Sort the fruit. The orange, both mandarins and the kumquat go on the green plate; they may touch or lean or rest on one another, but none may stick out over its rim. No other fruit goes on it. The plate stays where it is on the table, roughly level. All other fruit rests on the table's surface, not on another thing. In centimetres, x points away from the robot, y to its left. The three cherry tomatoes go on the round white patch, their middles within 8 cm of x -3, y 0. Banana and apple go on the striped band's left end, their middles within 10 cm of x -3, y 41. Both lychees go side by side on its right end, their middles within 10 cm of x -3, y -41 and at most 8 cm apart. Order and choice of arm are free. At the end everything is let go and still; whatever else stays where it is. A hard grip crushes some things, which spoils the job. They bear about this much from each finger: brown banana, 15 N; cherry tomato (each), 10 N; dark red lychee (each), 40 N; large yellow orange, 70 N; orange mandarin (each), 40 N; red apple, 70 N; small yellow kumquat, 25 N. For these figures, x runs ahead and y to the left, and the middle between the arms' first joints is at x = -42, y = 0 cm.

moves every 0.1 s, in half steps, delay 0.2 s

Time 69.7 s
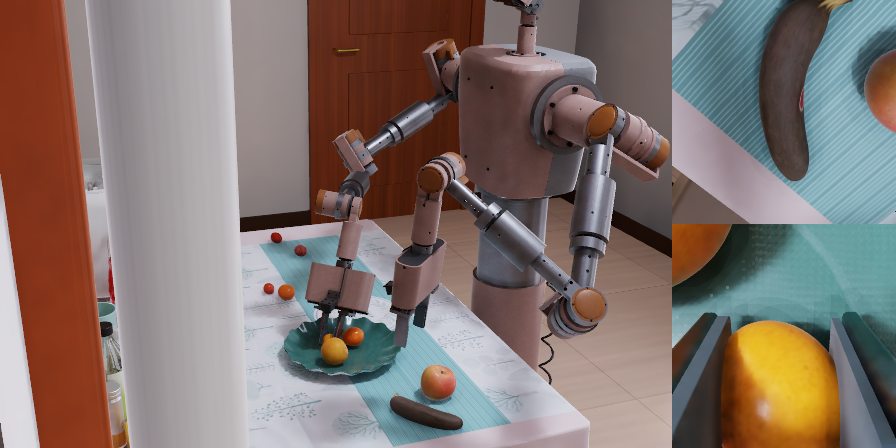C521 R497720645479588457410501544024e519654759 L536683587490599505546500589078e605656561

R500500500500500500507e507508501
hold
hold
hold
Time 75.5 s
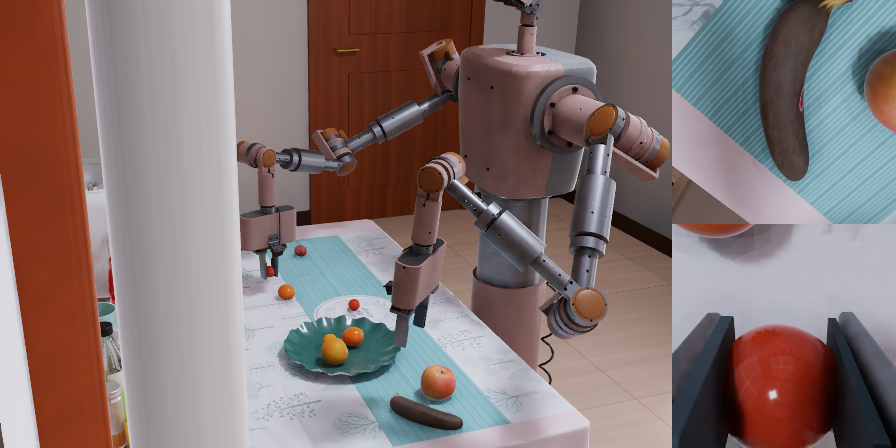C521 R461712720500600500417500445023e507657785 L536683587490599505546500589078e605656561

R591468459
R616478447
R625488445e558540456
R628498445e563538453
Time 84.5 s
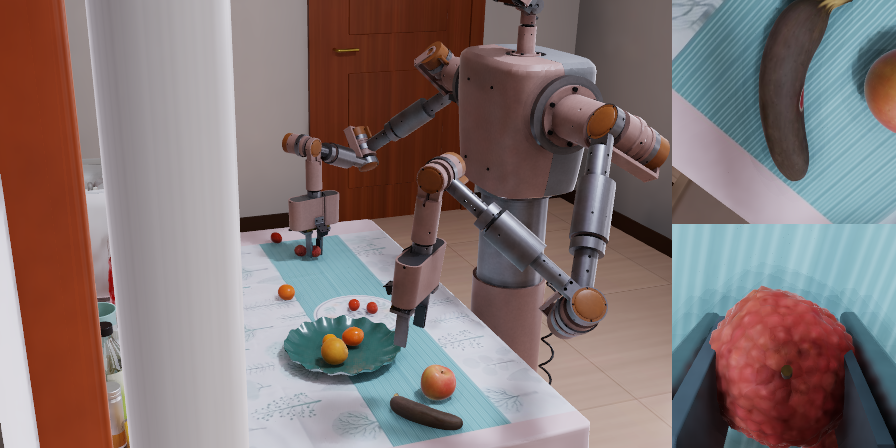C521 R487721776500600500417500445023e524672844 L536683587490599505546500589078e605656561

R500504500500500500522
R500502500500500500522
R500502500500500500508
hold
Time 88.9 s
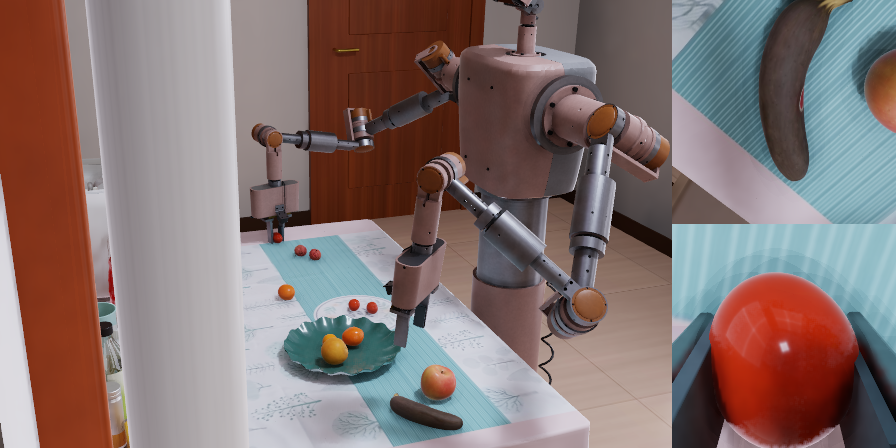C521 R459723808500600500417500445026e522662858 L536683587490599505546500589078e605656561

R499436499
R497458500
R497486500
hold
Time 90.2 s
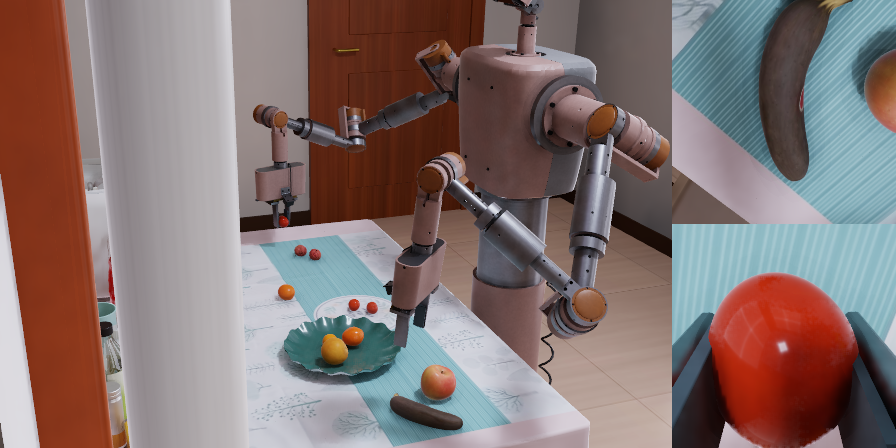C521 R465706793500600500416500446026e515661850 L536683587490599505546500589078e605656561

R557498359
R557498359
R559498358
R559498358e504518373
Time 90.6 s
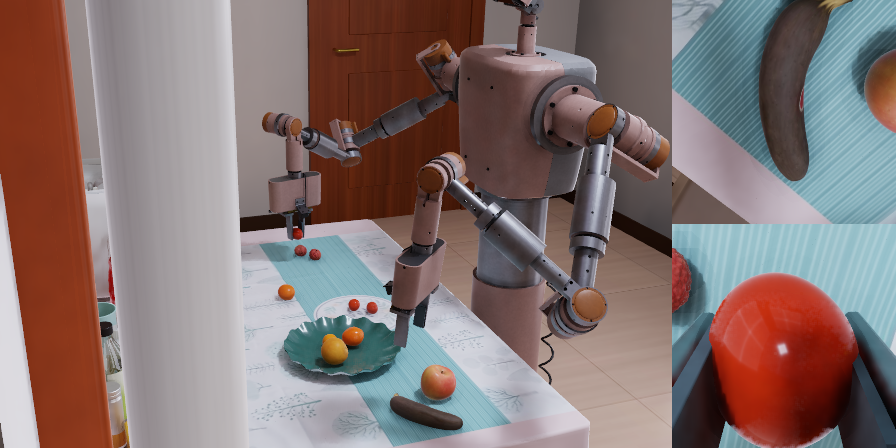C521 R476705766500600500416500446026e511666830 L536683587490599505546500589078e605656561

R559498361e511514371
R560498359
R560500359
R560500362
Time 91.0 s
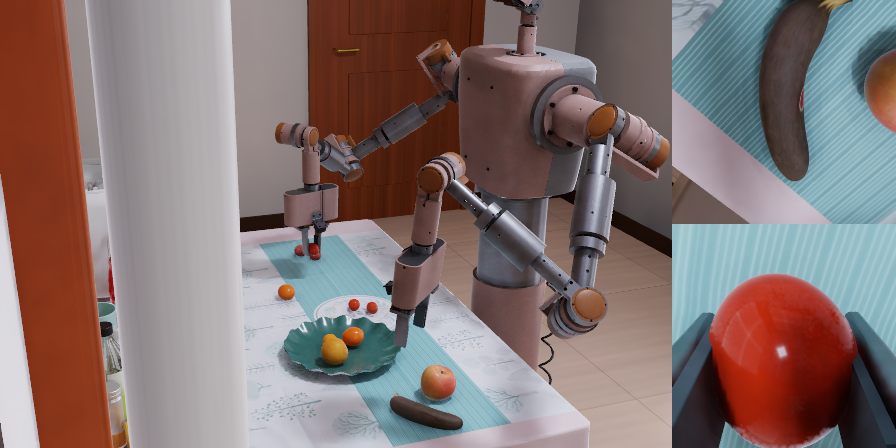C521 R488705738500600500416500446026e512668806 L536683587490599505546500589078e605656561

R559500364
R555506374
R551510381
R543522398
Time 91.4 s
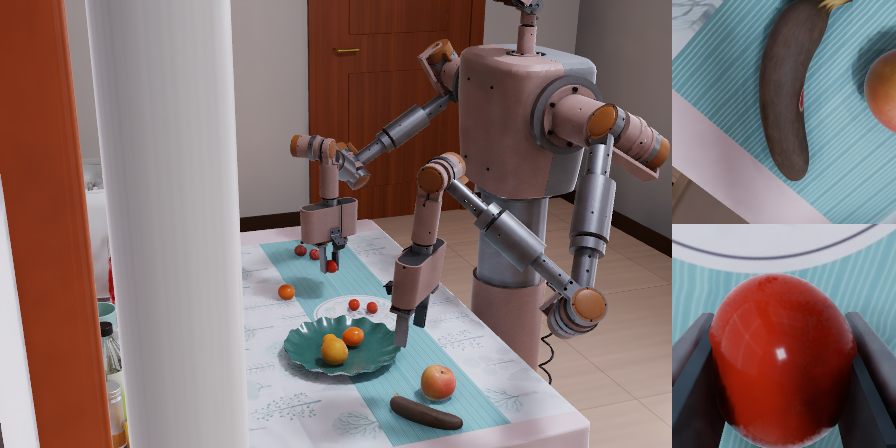C521 R499705710500600500416500446025e516666783 L536683587490599505546500589078e605656561

R541530409
R532542434
R524548448
R513550471
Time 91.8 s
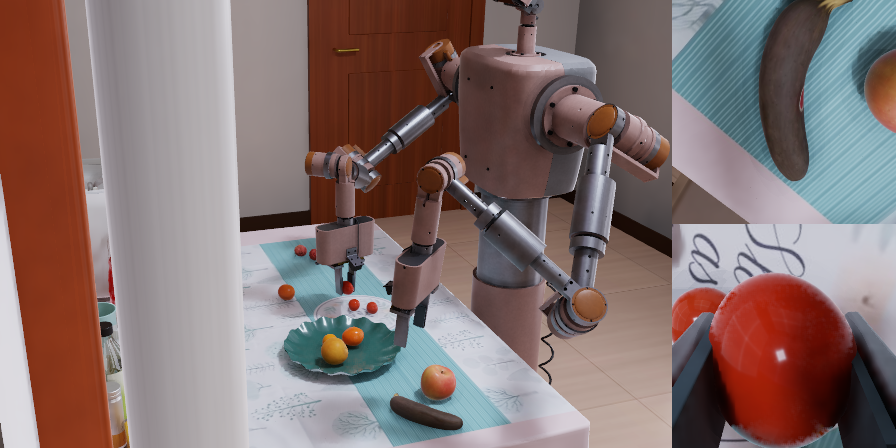C521 R509711688500600499417500445025e522663766 L536683587490599505546500589078e605656561

R508548488
R504538496
R501528499
R500516500
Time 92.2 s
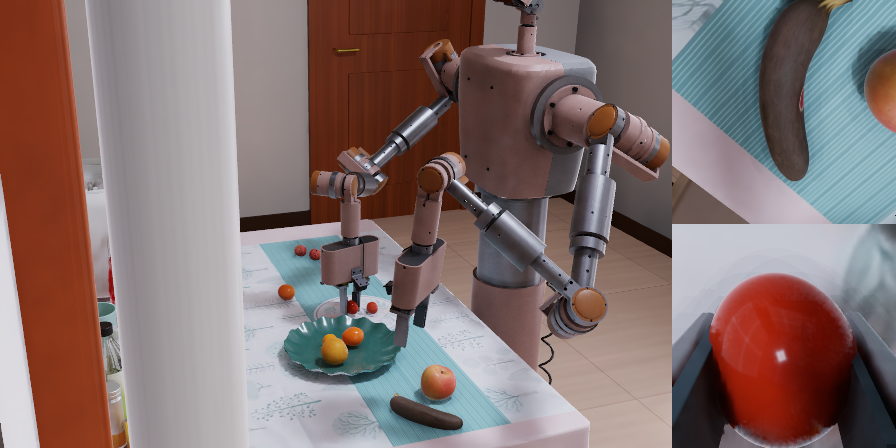C521 R510719684500600499417500445025e526663763 L536683587490599505546500589078e605656561

R501508501
R500504500500500500519
R500502500500500500519
R500502500500500500505
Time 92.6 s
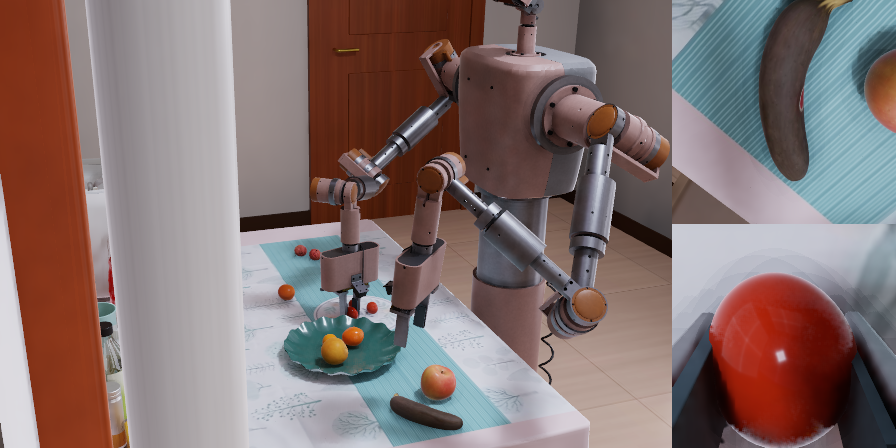C521 R510722684500600499416500445038e526664763 L536683587490599505546500589078e605656561

Re492496503
Re492494503
hold
hold
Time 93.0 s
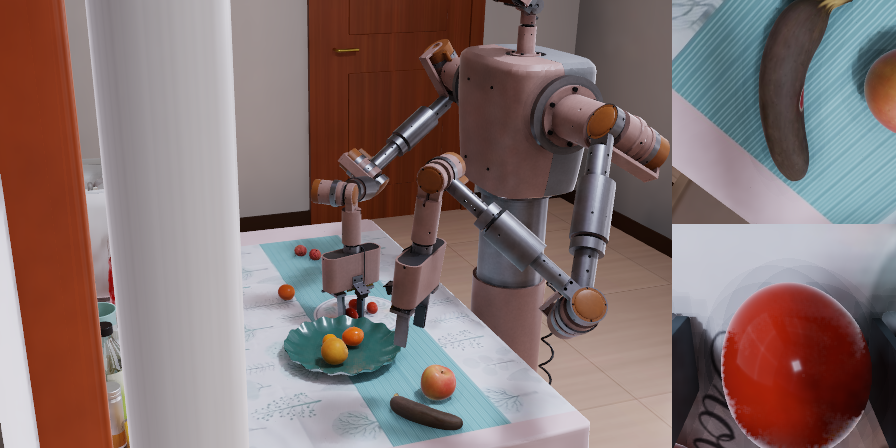C521 R511723684500600500417500445044e526664764 L536683587490599505546500589078e605656561

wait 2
R500482500
R500464500
R488434510496502499500
R477412519493502496500
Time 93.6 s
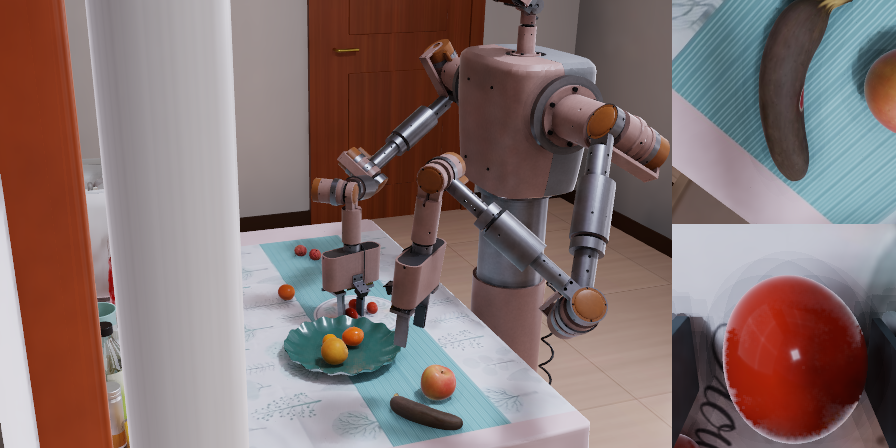C521 R511721685500600500417500445044e525663764 L536683587490599505546500589078e605656561

R441426546483506492513
R416446567476512488513
R398472586470516485500
R397486587466516484500
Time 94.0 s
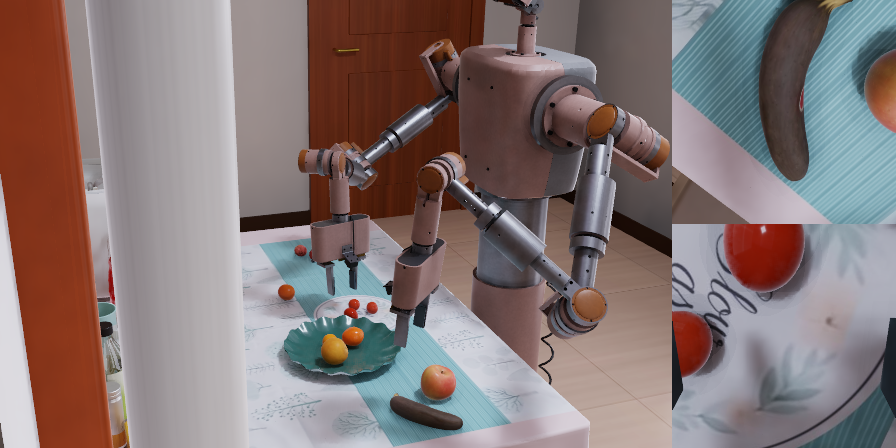C521 R500705693505599489414499448057e518663774 L536683587490599505546500589078e605656561

R398498588466518484500
R401502585465520481500
R416504572465518481500
R429504562470518483500
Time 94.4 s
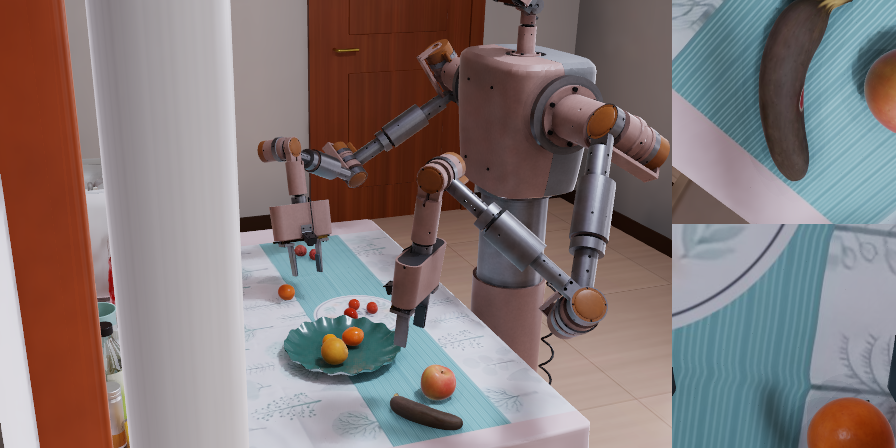C521 R483703707513593467410497456057e513668794 L536683587490599505546500589078e605656561

R453506544475514485500
R470508526480510489500
R486506512489506495500
R496502504
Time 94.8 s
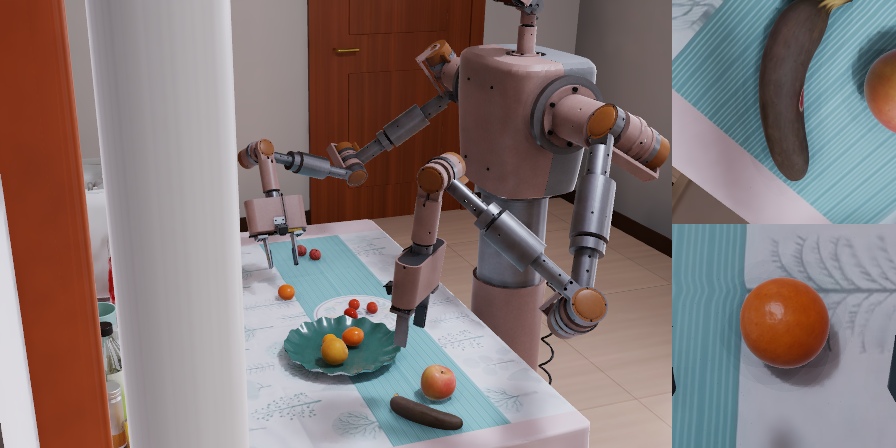C521 R470704718518583447406499466057e514671807 L536683587490599505546500589078e605656561

hold
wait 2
R507514487
R512528473
R516544466
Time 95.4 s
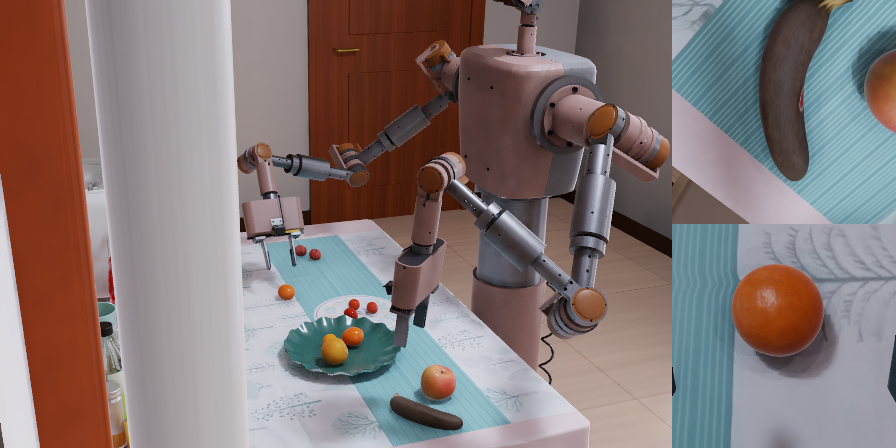C521 R469705719518581444405500468057e516672809 L536683587490599505546500589078e605656561

R517556464
R515554473
R511548483
R507536493501500499495
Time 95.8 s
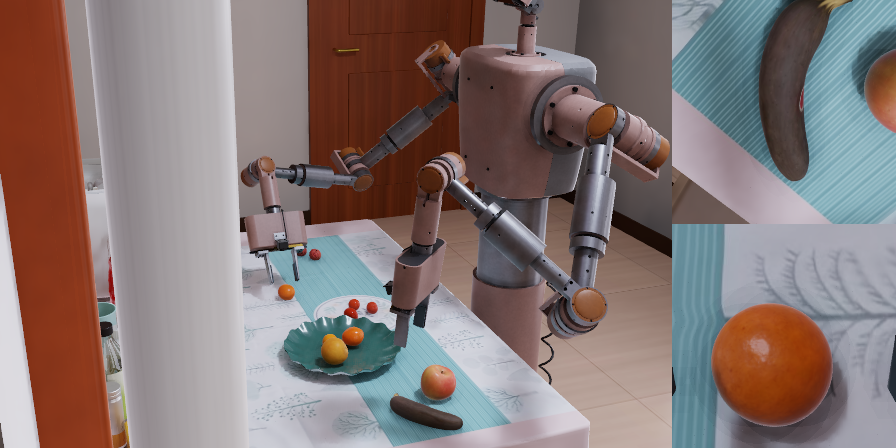C521 R471714712518581444405499468057e518674805 L536683587490599505546500589078e605656561

R504528498501500499495
R501514499500500500492
R500506500500500500492
R500502500500500500492
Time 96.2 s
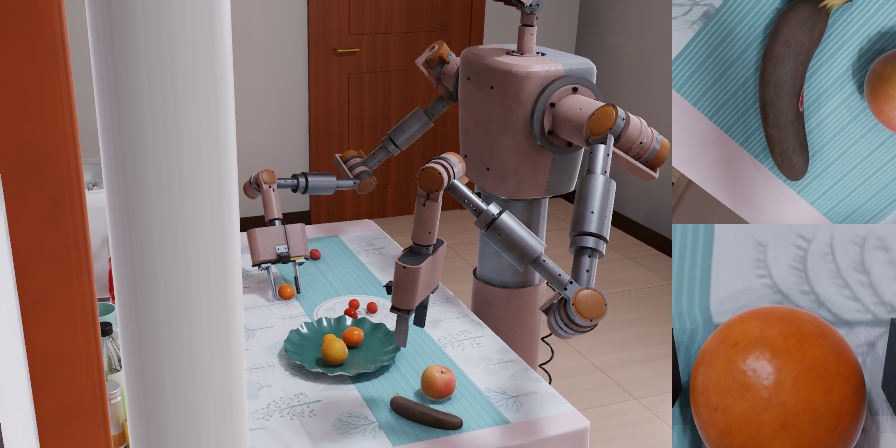C521 R472720711518581444405500468052e520676804 L536683587490599505546500589078e605656561

R500502500500500500492
R500502500500500500492
R500502500500500500492
R500484500500500500492
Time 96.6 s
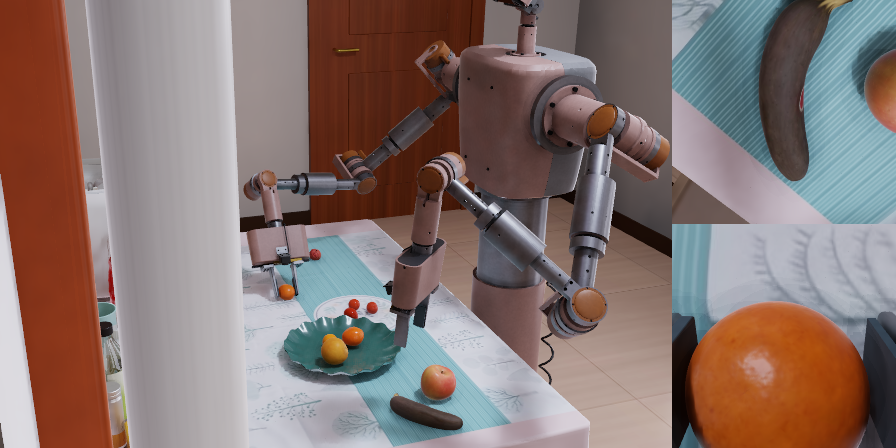C521 R472721711518581444405500468041e520676804 L536683587490599505546500589078e605656561

R500466500500500500492
R500448500500500500492
R499436499500500500492
R497458500499500501495
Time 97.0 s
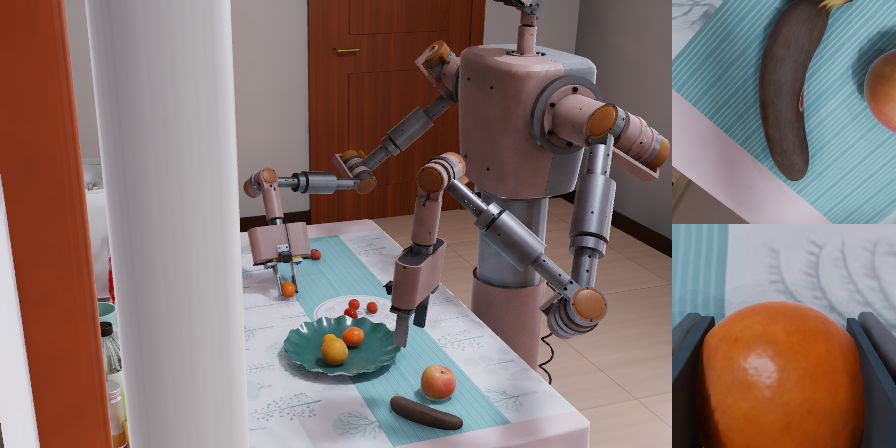C521 R473718711519581445405501468032e520675804 L536683587490599505546500589078e605656561

R497486500499500501495
R500500500500500500506
hold
hold
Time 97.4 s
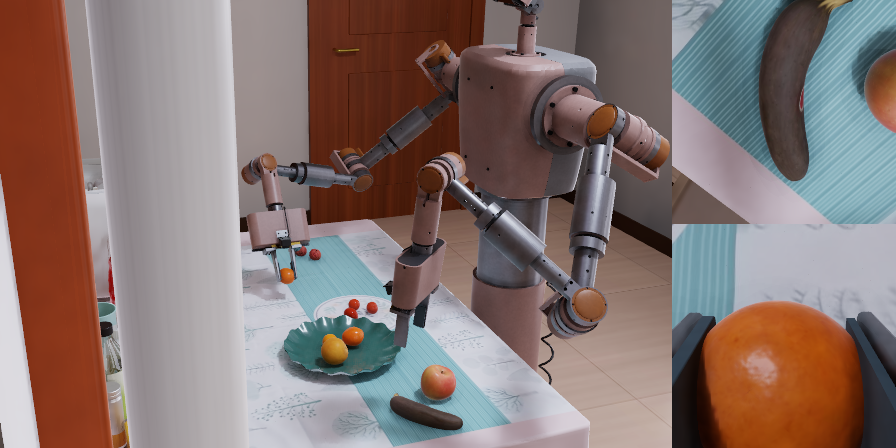C521 R473710710518581444405499468032e518674804 L536683587490599505546500589078e605656561

R503482497
R505464491
R527452459
R543444431
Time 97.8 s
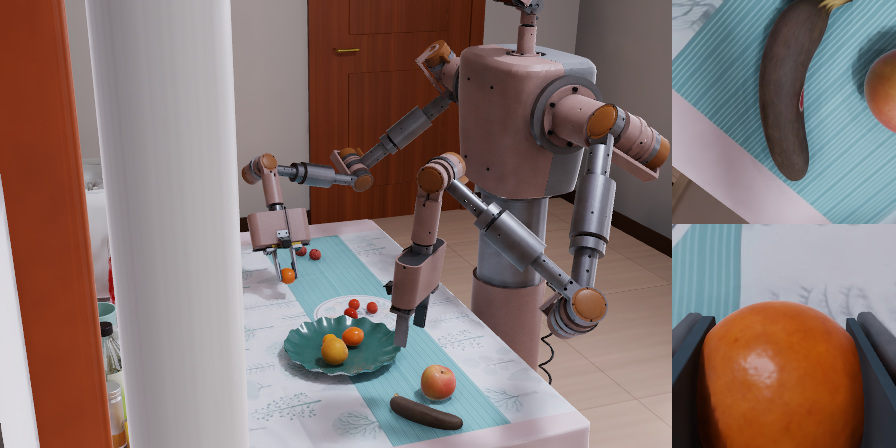C521 R473709710519581445405501468032e518674803 L536683587490599505546500589078e605656561

R563456403
R573470390
R580484383
R581494381
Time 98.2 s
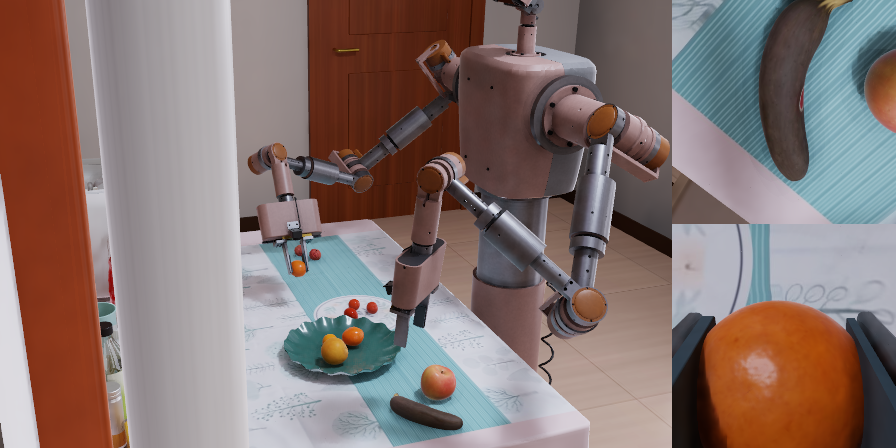C521 R482700696519581444405501470032e518672794 L536683587490599505546500589078e605656561

R581496381
R582498383
R578502387
R576506390e516474433
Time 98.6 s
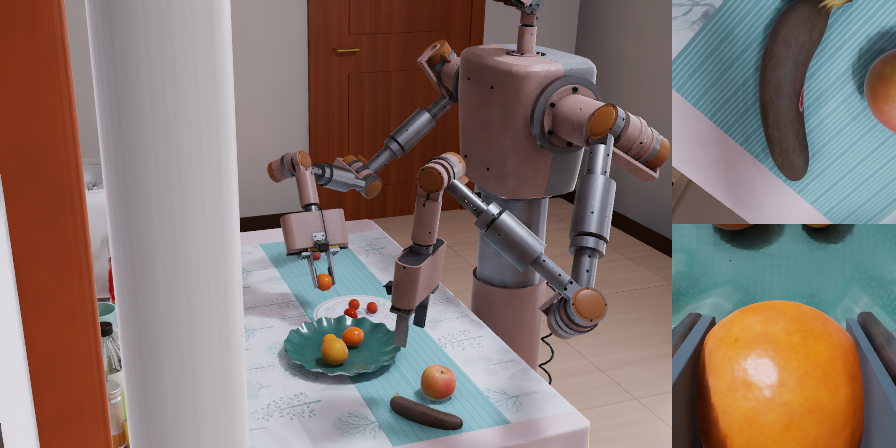C521 R498698672518581444405500469032e523670778 L536683587490599505546500589078e605656561

R569516400e512472443
R562526410
R553540426
R546546436
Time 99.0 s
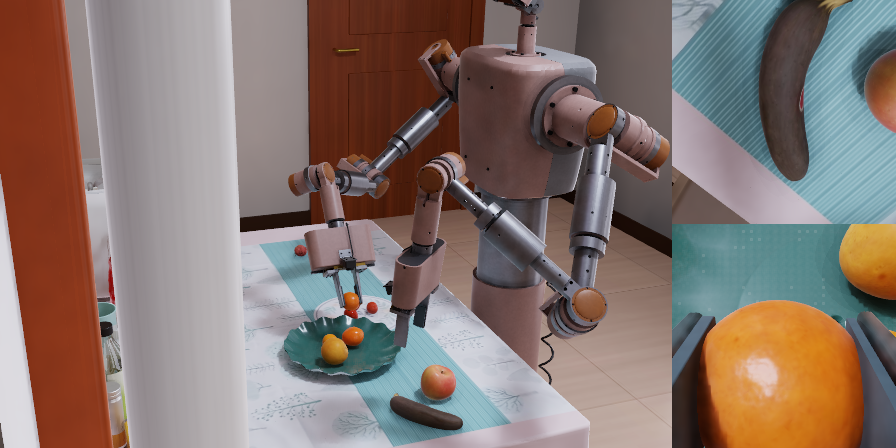C521 R512700651519581444405500469032e527666765 L536683587490599505546500589078e605656561

R531554458
R513560477
R507554490
R500548497
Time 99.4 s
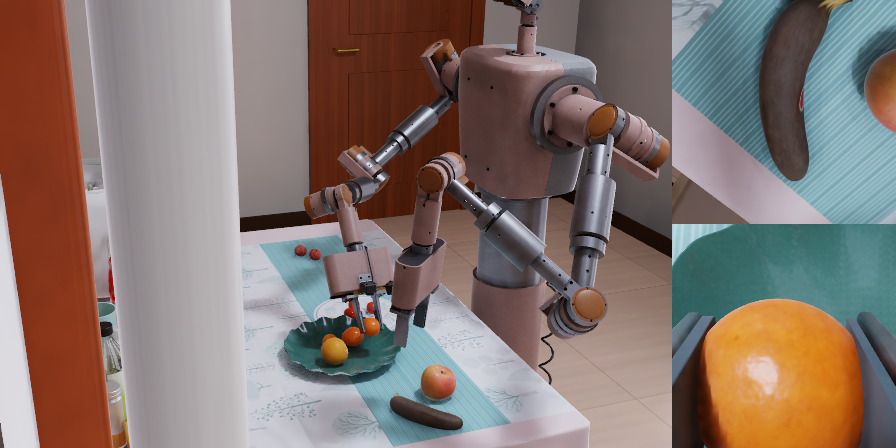C521 R522711638520580443405501468032e526661760 L536683587490599505546500589078e605656561

R500536500
R499526501
R499514501
R499508501
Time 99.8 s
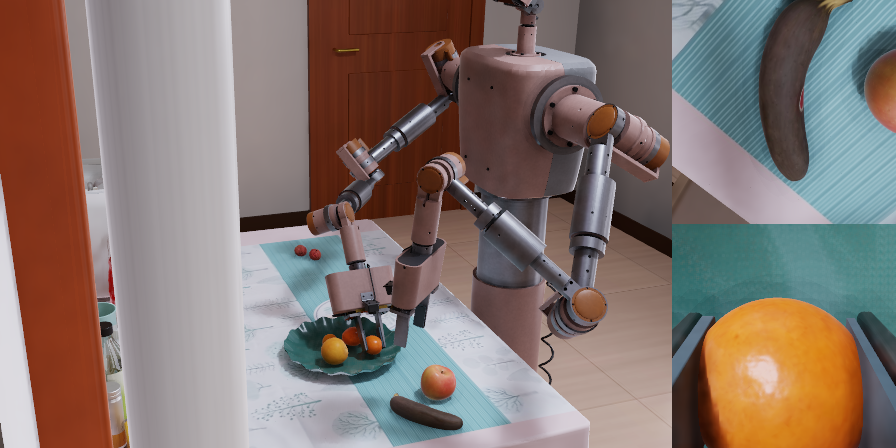C521 R522718637519581444405500468032e523659760 L536683587490599505546500589078e605656561

R500504500500500500522
R500502500500500500522
R500502500500500500508
hold
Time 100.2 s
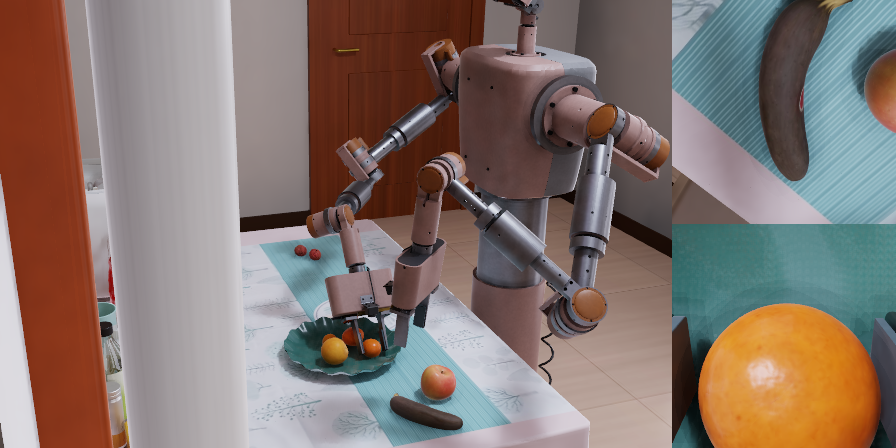C521 R522719637519580444405500468050e523658760 L536683587490599505546500589078e605656561

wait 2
R500480500
R500462500
R499424501
R497394503e494488495
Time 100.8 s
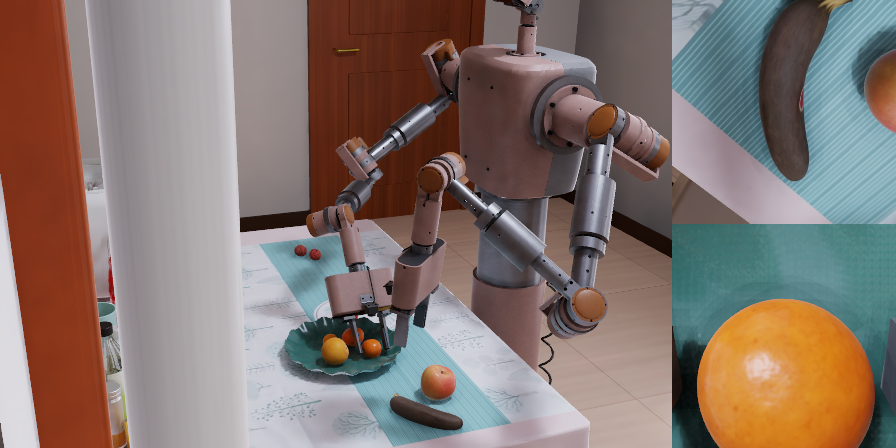C521 R522717638519581445405501468053e522657760 L536683587490599505546500589078e605656561

R493372507499498501525e494484492
R493362510499500499525
R495376511499500501508
R493396510
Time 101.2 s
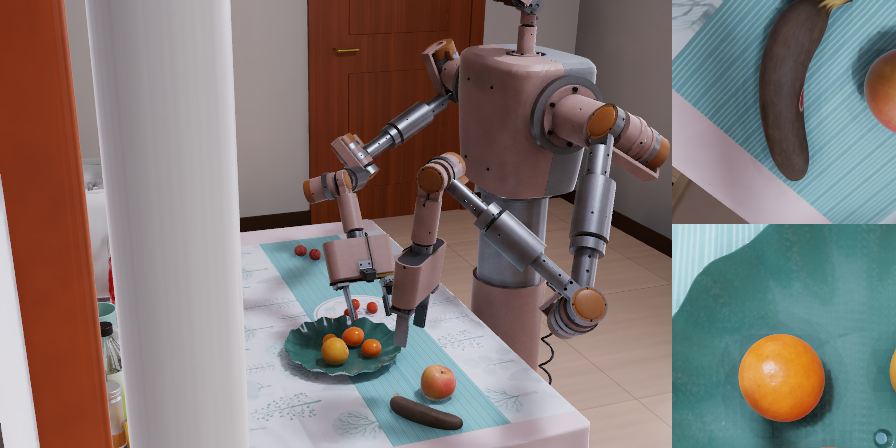C521 R521697640519581445405501468075e519654760 L536683587490599505546500589078e605656561

R495428509e497484492
R496452507e505496491
R501476501
R500492500
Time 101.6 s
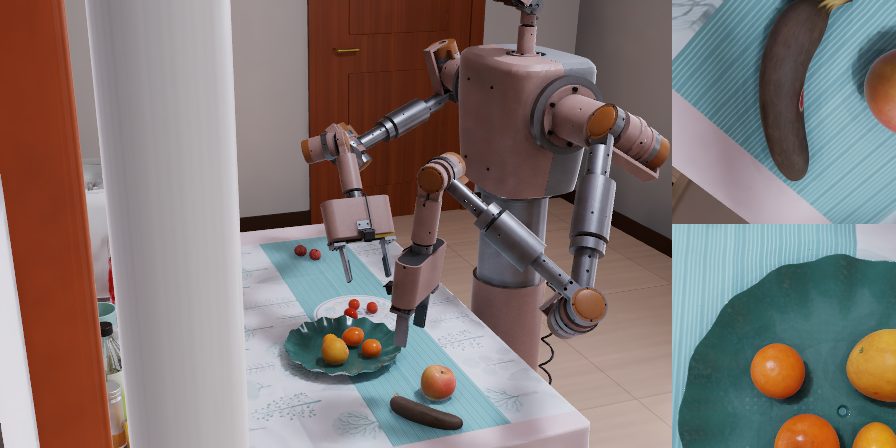C521 R519678642518581444405499468078e515648759 L536683587490599505546500589078e605656561

hold
hold
hold
hold
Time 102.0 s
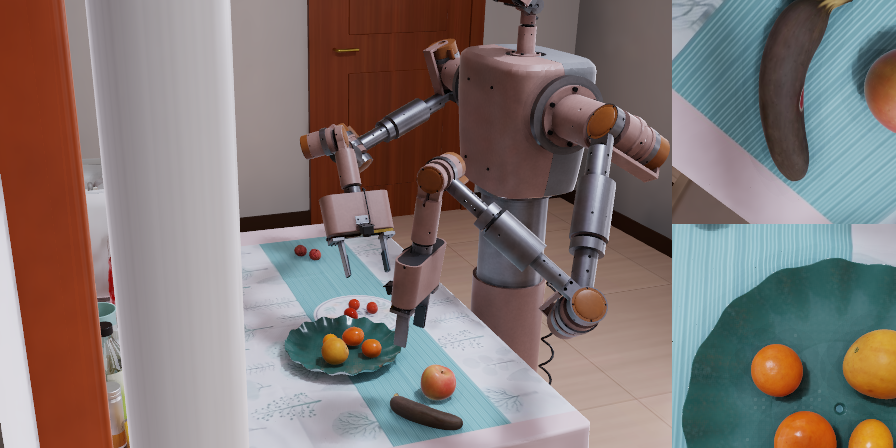C521 R519676642518581444405500468078e515648759 L536683587490599505546500589078e605656561

hold
hold
hold
hold
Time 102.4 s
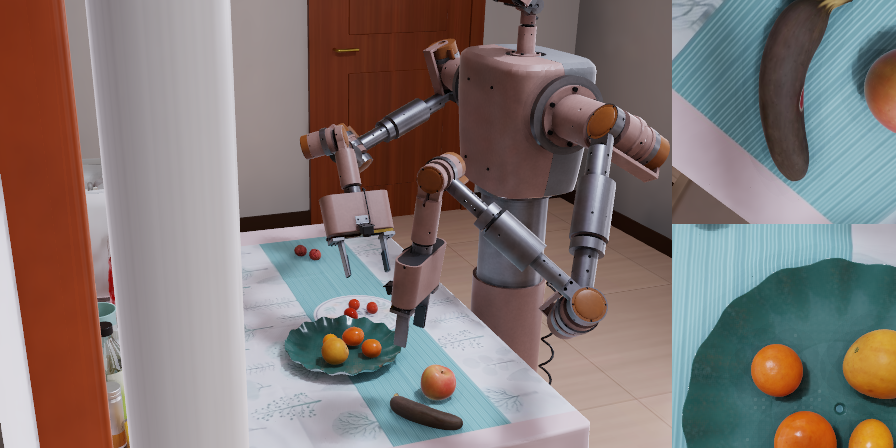C521 R519676642518581444405500469078e515648759 L536683587490599505546500589078e605656561

hold
hold
hold
hold
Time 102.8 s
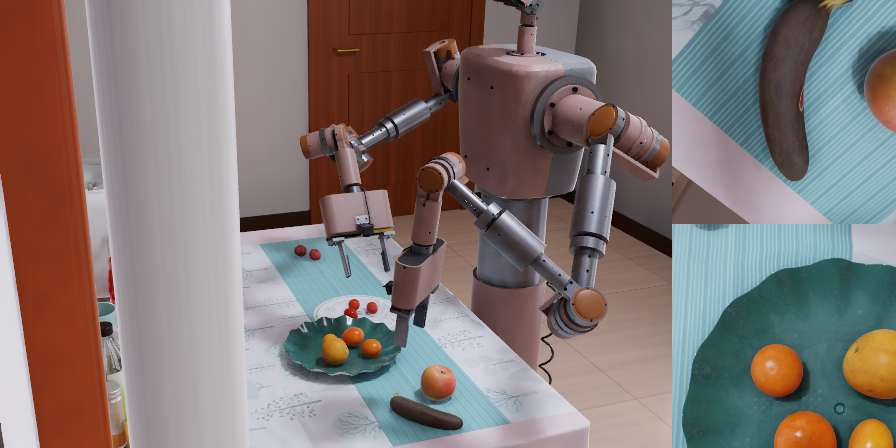C521 R519676642518581444405500469078e515648759 L536683587490599505546500589078e605656561

done
